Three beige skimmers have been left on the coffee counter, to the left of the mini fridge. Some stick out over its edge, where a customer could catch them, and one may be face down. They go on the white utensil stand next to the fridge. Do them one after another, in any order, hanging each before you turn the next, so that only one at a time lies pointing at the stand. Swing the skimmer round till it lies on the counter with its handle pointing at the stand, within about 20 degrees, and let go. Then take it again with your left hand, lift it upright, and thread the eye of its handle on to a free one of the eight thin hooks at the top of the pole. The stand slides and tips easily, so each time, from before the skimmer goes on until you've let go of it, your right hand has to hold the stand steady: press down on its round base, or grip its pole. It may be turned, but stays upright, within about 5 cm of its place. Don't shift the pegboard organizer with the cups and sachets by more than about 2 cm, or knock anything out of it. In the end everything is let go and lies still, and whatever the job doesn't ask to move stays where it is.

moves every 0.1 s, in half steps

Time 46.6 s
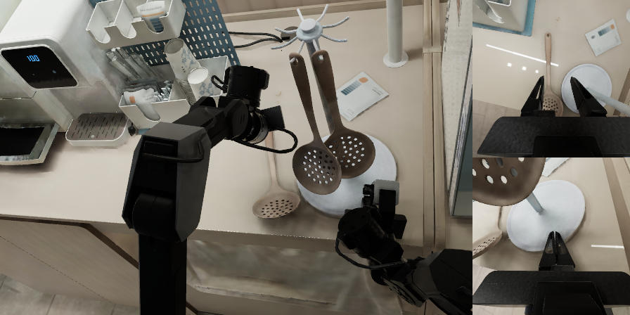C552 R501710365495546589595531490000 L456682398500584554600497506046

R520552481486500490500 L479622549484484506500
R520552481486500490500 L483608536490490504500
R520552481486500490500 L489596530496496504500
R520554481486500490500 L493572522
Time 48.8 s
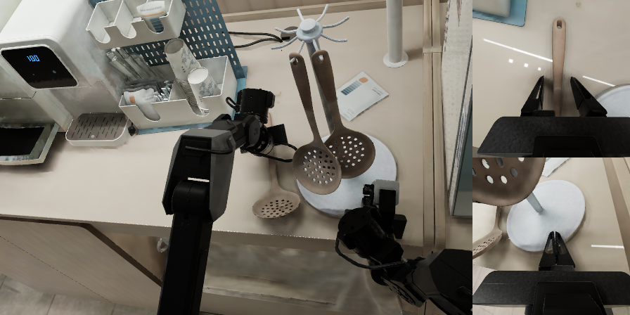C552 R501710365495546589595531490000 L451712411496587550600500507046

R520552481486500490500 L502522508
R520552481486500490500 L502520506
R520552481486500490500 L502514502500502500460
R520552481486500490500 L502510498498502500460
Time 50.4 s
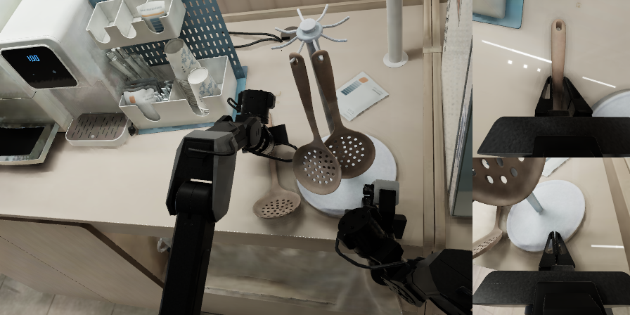C552 R501710365495546589595531490000 L452714412497586551600500507019

R520552481486500490500 L500504498
R520552481486500490500 L500504498
R520554481486500490500 L500504498
R520552481486500490500 L500504498
R520552481486500490500 L500504498
R520552481486500490500
R520552481486500490500
R520552481486500490500 L498488496498502502490
R520552481486500490500 L498474496
R520552481486500490500 L486474482500526500490
R520554481486500490500 L475472475504548500490
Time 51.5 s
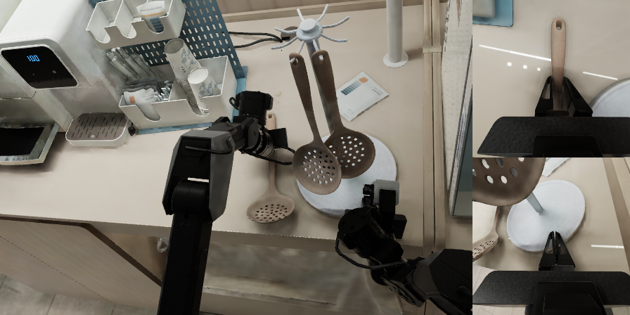C552 R501710365495546589595531490000 L452714409504588548600500492019

R520552481486500490500 L459474469504552500490
R520552481486500490500 L457474471504552500490
R520552481486500490500 L461474471506554500490
R520554481486500490500 L461474473506554500490
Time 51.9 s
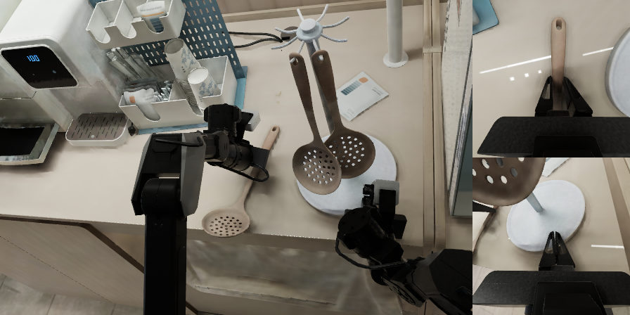C552 R501710365495546589595531490000 L445714401524588541588498452019

R520552481486500490500 L459472475506552500490
R520552481486500490500 L459472475506552500490
R520552481486500490500 L461474475506554500490
R520552481486500490500 L461474477506554500490
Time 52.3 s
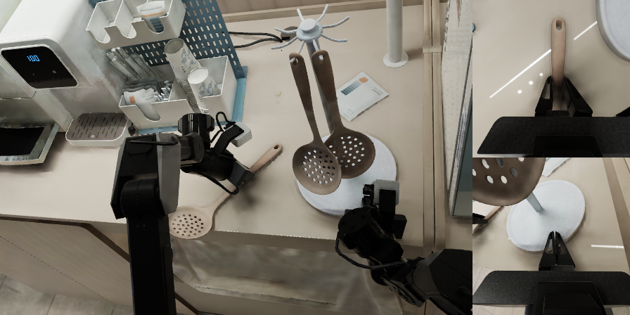C552 R501710365495546589595531490000 L439714393540588527561497421019

R520554481486500490500 L459474479508552500490
R520552481486500490500 L459476479506552500490
R520552481486500490500 L461478479506554500490
R520552481486500490500 L461478481506556500490
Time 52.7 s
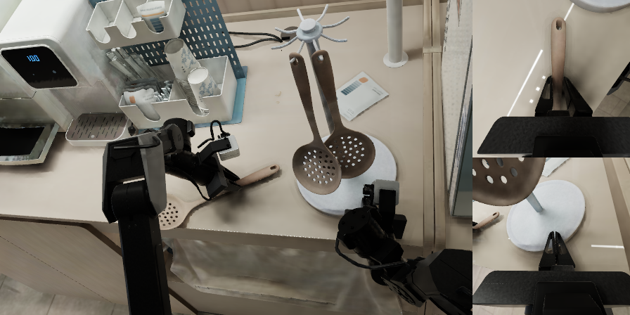C552 R501710365495546589595531490000 L433713385549587509523497403019

R520552481486500490500 L463484481506550500490
R520554481486500490500 L464488483506546500490
R520552481486500490500 L478500497506526502490
R520552481486500490500 L488510510506506502490
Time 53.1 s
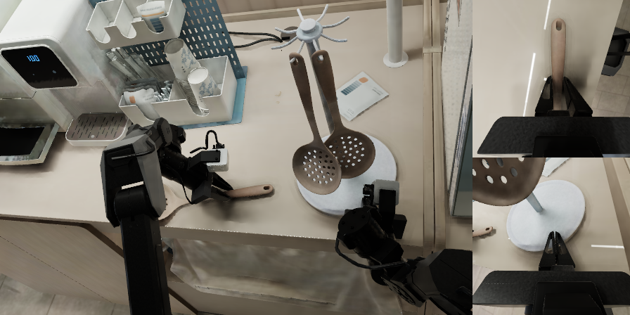C552 R501710365495546589595531490000 L428714381551586496498496400019

R520552481486500490500 L494506512508500502490
R520552481486500490500 L494498512508500504490
R520552481486500490500 L494498510506502504490
R520552481486500490500 L494498510506502504490
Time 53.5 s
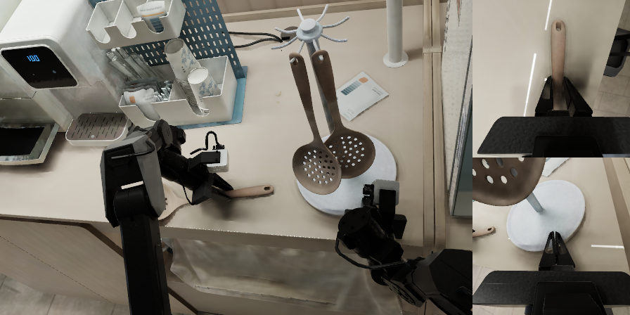C552 R501710365495546589595531490000 L428714381552585497499497400019

R520554481486500490500 L494498508504502504490
R520552481486500490500 L494498510504500504490
R520552481486500490500 L494498508
R520552481486500490500 L496498506
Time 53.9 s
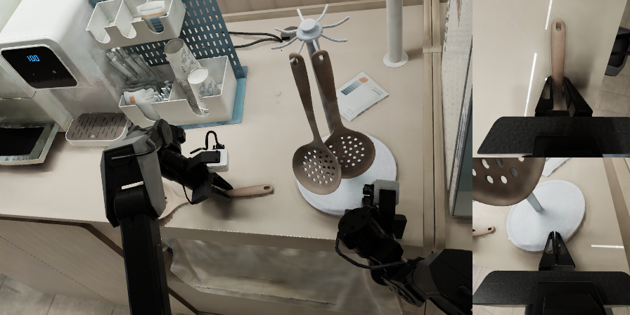C552 R501710365495546589595531490000 L428714381551586497498498400019

R520552481486500490500 L498498504
R520552481486500490500 L498498504
R520552481486500490500 L498498504
R520552481486500490500
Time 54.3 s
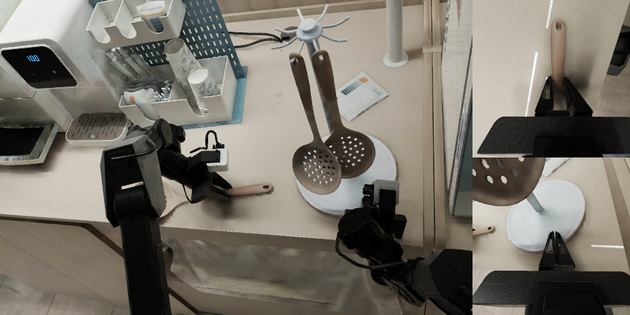C552 R501710365495546589595531490000 L427714382550586498498499400019

R520552481486500490500
R520552481486500490500
R520552481486500490500 L500498498500500500529
R520552481486500490500 L500498498500500500529
R520554481486500490500 L502498500500500500524
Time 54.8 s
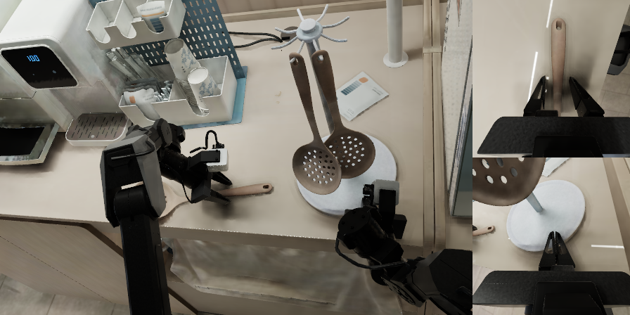C552 R501710365495546589595531490000 L427714382550587498498499400044

R520552481486500490500 L502498500500500500506
R520552481486500490500
R520552481486500490500
R520552481486500490500
R520552481486500490500 L496484500
R520552481486500490500 L494472500
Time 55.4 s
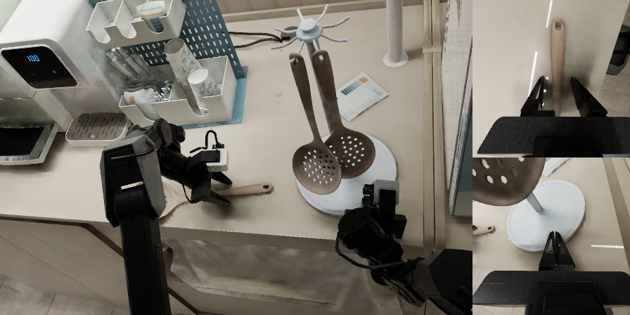C552 R501710365495546589595531490000 L427713382550587498498498400047

R520552481488500490500 L502464500498502516500
R519552479486500490500 L510458502497504534500
R520552481486500490500 L538464501499506556500
R520552481486500488500 L558476500504506570500
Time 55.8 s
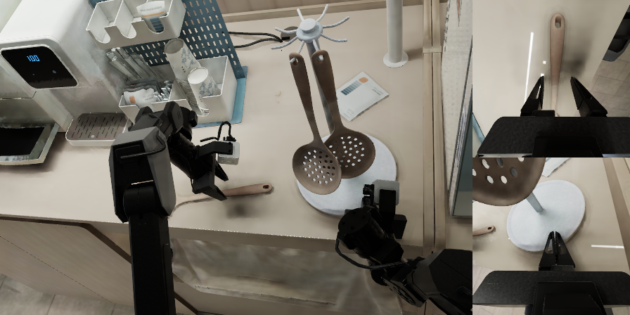C552 R501710365495546589595531490000 L428708382521598495500495400047

R520552481486500488500 L560482500514506572500
R520554481486500490500 L550486501520504571500
R520552481486500490500 L530492495513504542500
R520552481486500490500 L518496498504504510500
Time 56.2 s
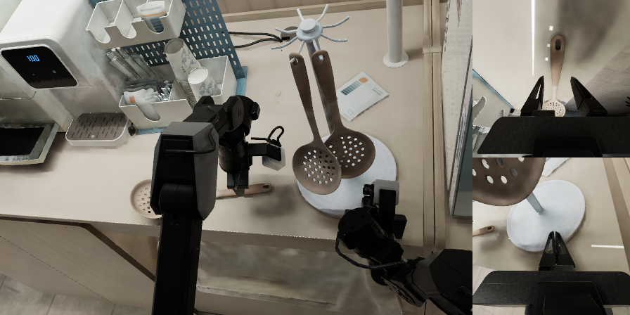C552 R501710365495546589595530490000 L436706381482598505498504400047

R520552481486500490500
R520552481486500490500 L494496502
R520552481488500490500
R520552481488500490500
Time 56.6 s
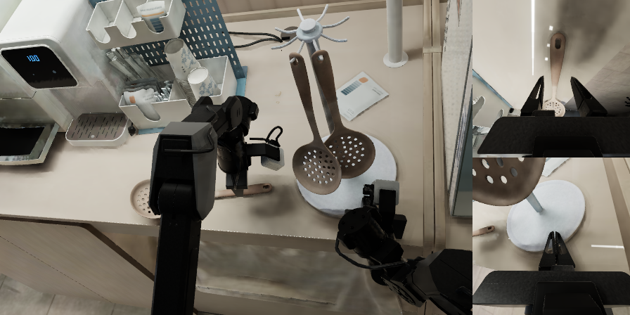C552 R501710365495546589595531490000 L436706381482598505498504400047

R520552481486500490500
R520552481486500490500
R520552481486500490500
R520552481486500490500
R520554481486500490500
R520552481486500490500 L498512500
R520552481486500488500 L494522500
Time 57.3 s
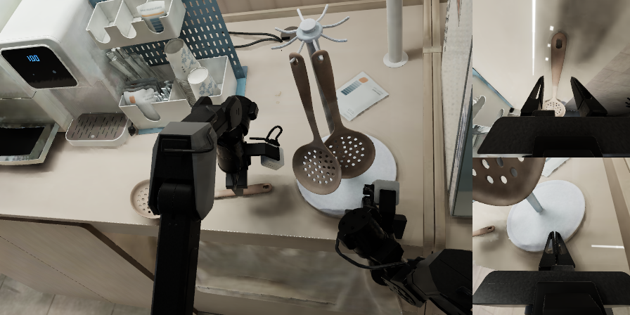C552 R501710365495545589595531490000 L435707382483598505498505400047

R520552481486500488500 L490536500
R520552481486500490500 L490542500
R520552481486500490500 L492542498
R520554481486500490500 L494534498
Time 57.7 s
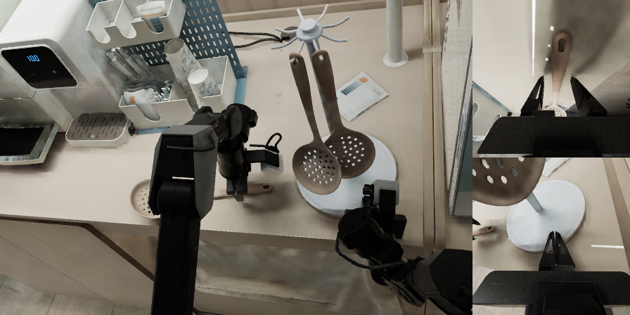C552 R501710365495546589595531490000 L434713382483598505499505400047

R520552481486500490500 L498520498498498500460
R520552481486500490500 L500510500500498500460
R520552481486500490500 L500504500500500500466
R520552481486500490500 L500504500500500500478
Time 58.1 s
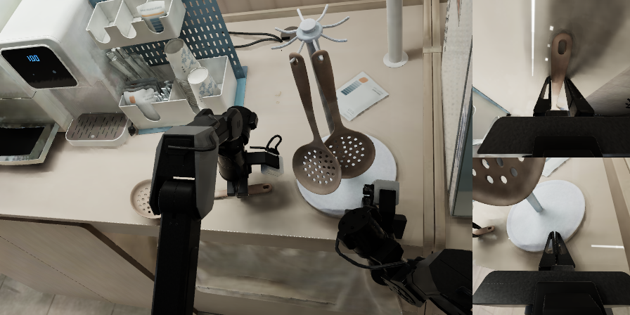C552 R501710365495546589595531490000 L434714382483598505499505400023

R520552481486500490500 L500504500500500500478
R520554481486500490500 L500504500500500500478
R520552481486500488500
R520552481486500488500
R520552481486500490500
R520552481488500490500
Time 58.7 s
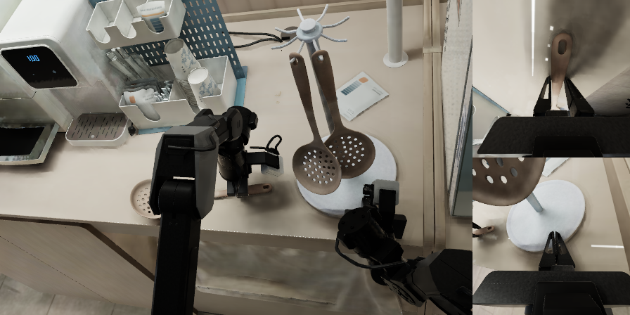C552 R501710365495546589595530490000 L434714382483598505499505400023

R520552481488500490500
R520552481486502490500
R520552481486502490500
R520552481486500490500
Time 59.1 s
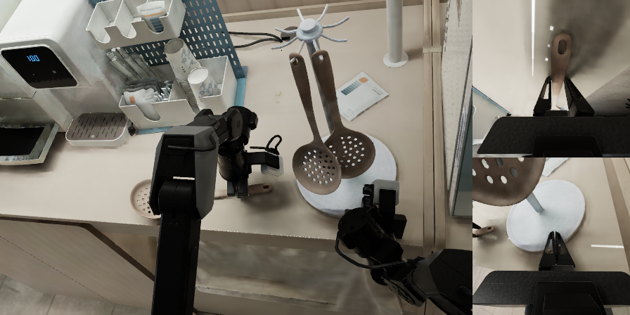C552 R501710365495546589595530490000 L434714382483598505499505400023

R520552481488500490500
R520554481488500490500
R520552481486500490500 L500480498500500496490
R520552481486500490500 L500458496502500492490
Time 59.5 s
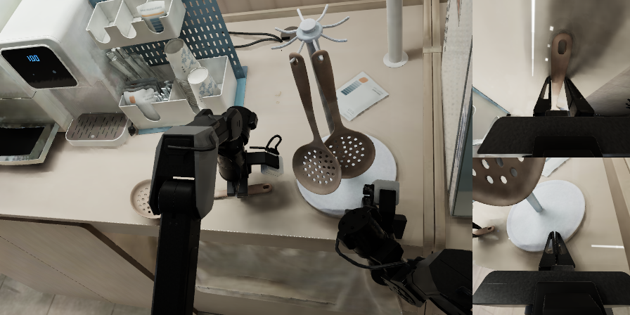C552 R501710365495546589595531490000 L434714382484599505499505400023

R520552481486500490500 L504420490505500472490
R520552481486500490500 L508386486511500454490
R519554479486500490500 L504366486517498446490
R519554479486500488500 L504366484517496444490
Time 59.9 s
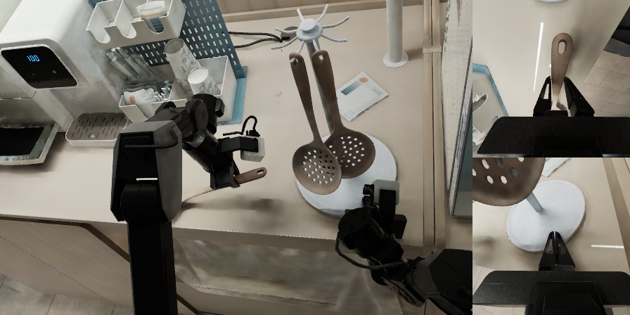C552 R501710365495546589595531490000 L437695379517598510501510401023

R520552481486500488500 L507374480512498442490
R520552481486500490500 L510378482515498444490
R520552481486500490500 L514380484513498448490
R519554479486500490500 L520380485513498450490
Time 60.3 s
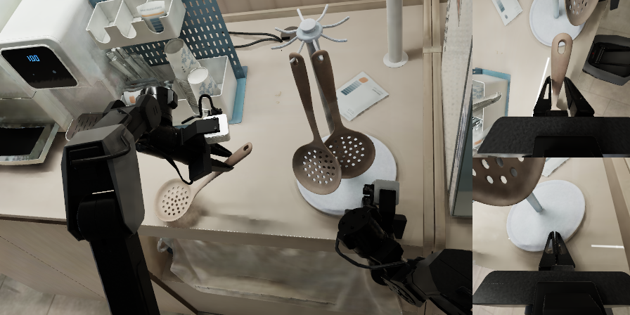C552 R501710365495546589595531490000 L441674376554582518508516402023

R520552481486500490500 L528382491513500452490
R520552481486500490500 L534382495513500456490
R520552481486500490500 L542384499511498460490
R520552481486500490500 L548384503511500462490
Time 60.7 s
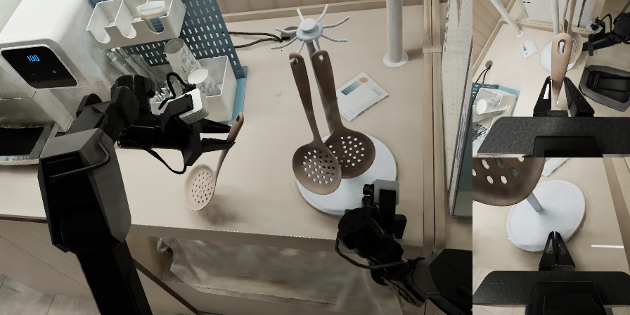C552 R501710365495546589595531490000 L448653376577560522515517403023

R520552481486500488500 L554384505513500464490
R520552481486500488500 L560386508513502466490
R520552481486500490500 L562384504513502466490
R520552481488500490500 L562386504513502466490
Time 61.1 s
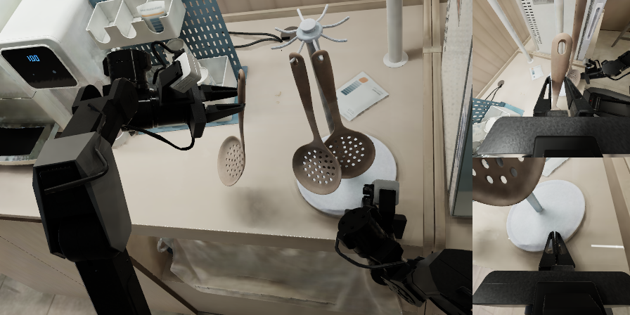C552 R501710365495546589595530490000 L459633379589537527522517404023

R519552479488500490500 L558414510515504468490
R520552481486500490500 L557444519513504470490
R520552481486500490500 L548482513508502484490
R520552481486500490500 L542502501504502496490
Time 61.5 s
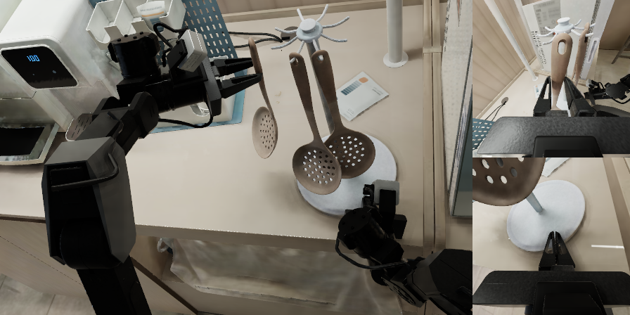C552 R501710365495546589595531490000 L468625383594521528524519405023

R520552481486500490500 L526500495
R520552481486500490500 L512492496
R520552481486500490500 L504490496
R520552481486500488500 L502490496
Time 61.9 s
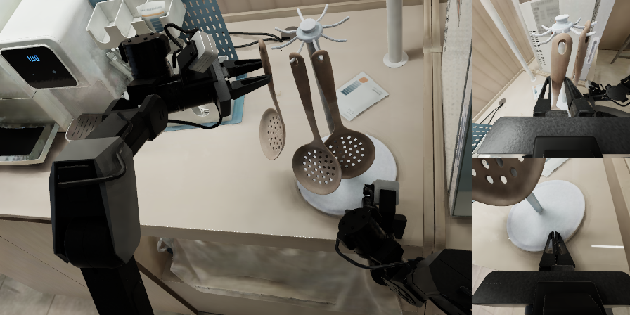C552 R501710365495546589595531490000 L471626382594521527523519405023

R520552481486500488500 L500488496
R520552481486500490500 L500488496
R520552481486500490500 L500490496
R520552481486500490500 L500492498
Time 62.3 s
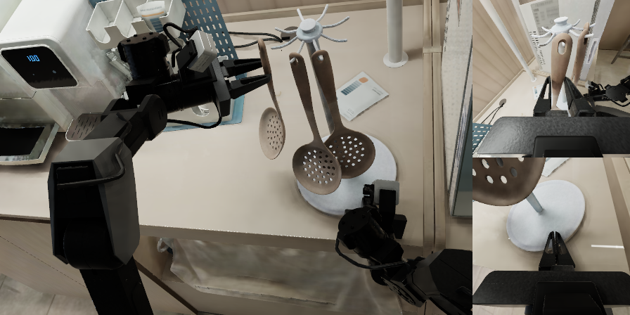C552 R501710365495546589595531490000 L471625382594521527523519405023

R520552481486500490500 L500496498
R520552481486500490500
R520552481486500490500
R520552481486500490500
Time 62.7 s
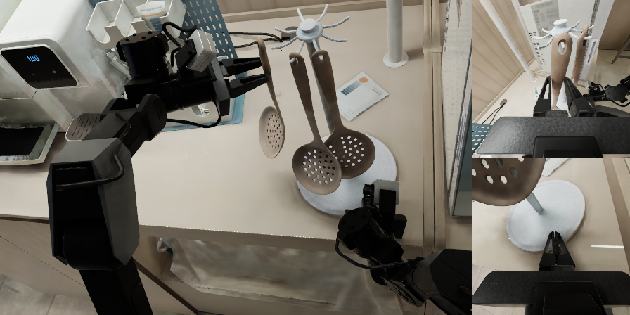C552 R501710365495546589595531490000 L471625382594521527523520405023

R520552481486500490500
R520552481486500490500
R520552481486500490500 L504504500
R520554481486500490500 L508508498
R520552481486500490500 L512510498
R520552481486500490500 L516510498
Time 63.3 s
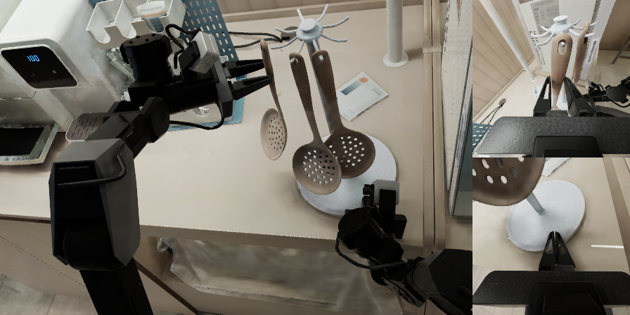C552 R501710365495546589595531490000 L472626382594521528524519405023

R520552481486500490500 L516508500
R520552481486500490500 L512504500
R520554481486500490500 L512504502
R520552481486500490500 L514506504
